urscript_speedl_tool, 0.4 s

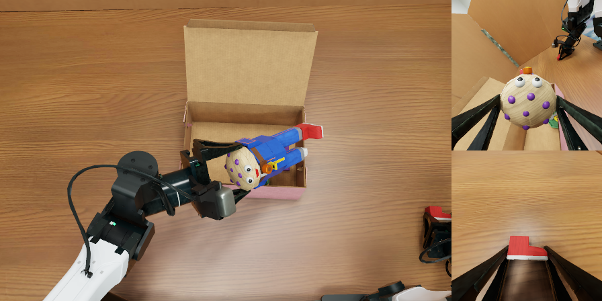R 465 889 176, 4 63 77, 100 0 -5, 48. L 25 674 217, 92 16 35, 18 63 -75, 77. Camera 902, 0 94 35, 100 0 0

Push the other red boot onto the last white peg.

speedl(in_tool([0.051, -0.007, -0.045, 0.03, 0.00, -0.01]), a=5) # right
rq_move(244) # right
speedl(in_tool([-0.010, -0.005, -0.017, -0.05, -0.06, -0.33]), a=5) # left
rq_move(150) # left
